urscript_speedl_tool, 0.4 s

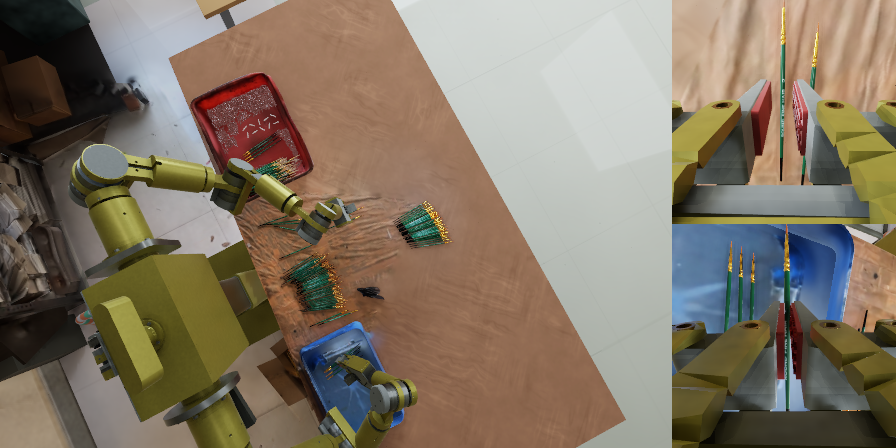R 16 1197 -379, -47 88 -6, -58 -26 77, 4. L 39 1248 138, 19 98 9, 42 0 -91, 16. Camera 1287, 0 100 8, 100 0 0

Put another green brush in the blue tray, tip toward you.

speedl(in_tool([0.007, -0.010, 0.006, 0.03, 0.01, 0.08]), a=5) # right
rq_move(255) # right
speedl(in_tool([-0.001, 0.000, 0.010, 0.00, 0.00, 0.00]), a=5) # left
rq_move(198) # left
